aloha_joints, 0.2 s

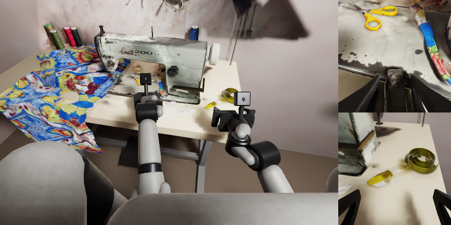R joints 30 24 -9 -149 13 36 19, 493 -157 62, 96 0 -27, 0 -100 0, 89. L joints 14 -15 -6 -119 -23 49 -3, 621 147 12, 87 7 -49, 7 -100 -1, 38. Torso joints 526. Base. Camera 62 57 494, 70 0 -72, 0 -100 0
[0.253, -0.269, -0.110, -2.079, -0.399, 0.861, -0.060, 0.42, 0.525, 0.425, -0.164, -2.605, 0.222, 0.631, 0.339, 0.99, 0.526, 0.000, 0.000, 0.000]

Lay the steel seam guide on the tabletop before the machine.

[0.252, -0.271, -0.109, -2.076, -0.394, 0.860, -0.060, 0.33, 0.525, 0.425, -0.164, -2.605, 0.222, 0.631, 0.339, 0.99, 0.526, 0.000, 0.000, 0.000]
